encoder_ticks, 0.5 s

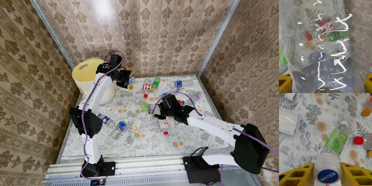R joints 37 79 51 -16 -9 -47, 293 -55 158, 47 54 -69, 87 -19 45, 29. L joints -19 116 127 -64 13 -88, 468 99 276, 47 -40 -79, 74 -31 60, 60. Camera -78 39 823, 62 -1 -78, -5 -100 -3
2469,2948,2628,1864,1950,1518,29,1827,3372,3492,1322,2192,1052,60

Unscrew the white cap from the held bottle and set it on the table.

2555,2993,2703,1682,2062,1685,0,1907,3356,3626,1339,2235,1090,18
